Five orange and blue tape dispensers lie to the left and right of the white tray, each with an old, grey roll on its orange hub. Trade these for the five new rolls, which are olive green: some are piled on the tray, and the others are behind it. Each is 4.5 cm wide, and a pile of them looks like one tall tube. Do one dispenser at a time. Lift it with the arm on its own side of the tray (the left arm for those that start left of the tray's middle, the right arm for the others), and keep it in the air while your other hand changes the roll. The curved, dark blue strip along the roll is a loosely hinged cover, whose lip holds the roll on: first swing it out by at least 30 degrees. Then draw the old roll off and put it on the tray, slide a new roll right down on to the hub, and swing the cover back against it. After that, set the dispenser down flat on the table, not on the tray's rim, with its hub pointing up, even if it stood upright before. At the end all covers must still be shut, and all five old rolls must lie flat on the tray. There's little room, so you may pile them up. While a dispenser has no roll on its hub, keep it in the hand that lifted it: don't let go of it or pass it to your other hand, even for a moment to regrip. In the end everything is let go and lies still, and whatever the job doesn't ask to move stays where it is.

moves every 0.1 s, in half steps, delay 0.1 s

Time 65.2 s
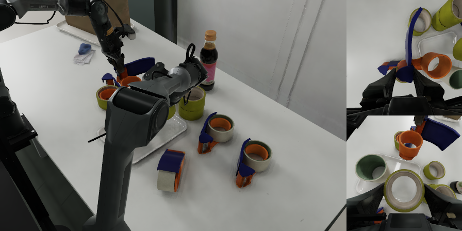C544 R491657429461581544560486579090 L455654472519598505544496411040

R425418543528548541490
R406466558516544546490
R400498569504534541490
R420510576500522527490
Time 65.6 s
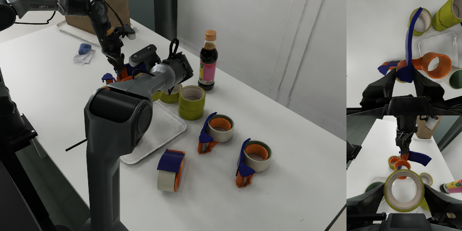C544 R479643436460567563577488562090 L455654472519598505544496411040

R439516582497516516490
R462514570499510507490
R481510558500510503490
R497510534501506498490
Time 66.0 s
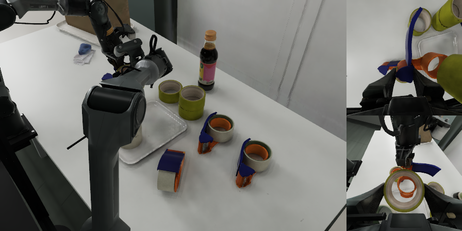C544 R467645446457564564582497558090 L455654472519598505544496411040

R506510521
R508510512
R509508511
R509508511
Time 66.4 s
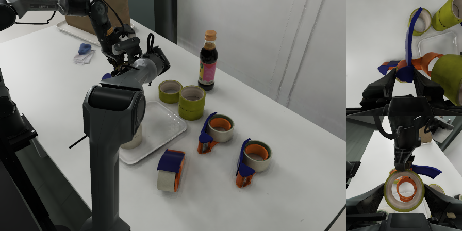C544 R466645448458564564582496557090 L455654472519598505544496411040

R508506509
R506504505
hold
hold
